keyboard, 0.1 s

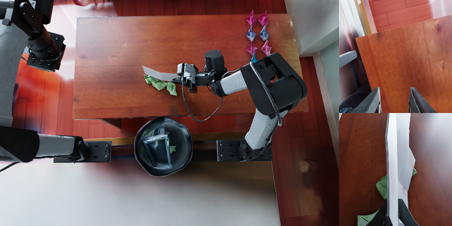R 44 789 283, -89 44 9, 8 -6 100, 8. L -328 583 262, -21 98 3, 17 0 98, 29. Camera 867, 3 98 18, 100 -3 0

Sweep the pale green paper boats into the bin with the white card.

R> r1 q1 x8
